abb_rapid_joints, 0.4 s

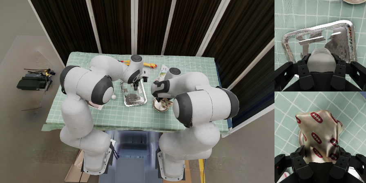R joints -4 -2 13 -156 9 152 101, 386 -184 95, -5 6 -100, -58 81 8, 68. L joints -11 13 -14 -134 7 147 11, 473 29 109, 2 1 -100, -100 -6 -2, 47. Camera -178 -7 1168, 49 2 -87, 7 -100 2
T_ROB_R: MoveAbsJ [-3.6,-1.9,12.7,-155.8,9.0,151.5,100.7], vmax, fine, tool0;
T_ROB_R: g_MoveTo 68.4;
T_ROB_L: MoveAbsJ [-10.9,12.7,-13.9,-133.7,6.9,146.8,11.3], vmax, fine, tool0;
T_ROB_L: g_MoveTo 47.2;

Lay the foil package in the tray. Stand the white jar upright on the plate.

T_ROB_R: MoveAbsJ [-3.7,-3.9,12.9,-156.0,10.7,149.7,99.2], vmax, fine, tool0;
T_ROB_R: g_MoveTo 28.5;
T_ROB_L: MoveAbsJ [-9.7,12.2,-15.1,-133.9,5.5,145.5,12.9], vmax, fine, tool0;
T_ROB_L: g_MoveTo 7.2;
